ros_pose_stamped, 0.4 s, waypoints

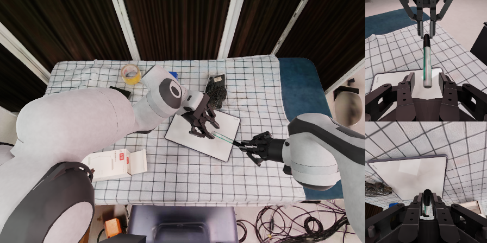R 448 -217 138, 28 64 -71, -92 40 1, 15. L 501 -96 136, -31 -70 -64, -92 40 0, 40. Camera 222 -7 857, 39 4 -92, 8 -100 -1
right_pose: {position: {x: 0.4482, y: -0.2166, z: 0.1378}, orientation: {x: -0.507, y: 0.775, z: 0.209, w: 0.314}}
right_gripper: {position: 0.0146}
left_pose: {position: {x: 0.5012, y: -0.0958, z: 0.1359}, orientation: {x: 0.494, y: -0.758, z: 0.233, w: 0.356}}
left_gripper: {position: 0.0399}

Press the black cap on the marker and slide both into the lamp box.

right_pose: {position: {x: 0.4465, y: -0.2026, z: 0.1368}, orientation: {x: -0.526, y: 0.768, z: 0.209, w: 0.301}}
right_gripper: {position: 0.0003}
left_pose: {position: {x: 0.4584, y: 0.0553, z: 0.1779}, orientation: {x: 0.567, y: -0.729, z: 0.234, w: 0.305}}
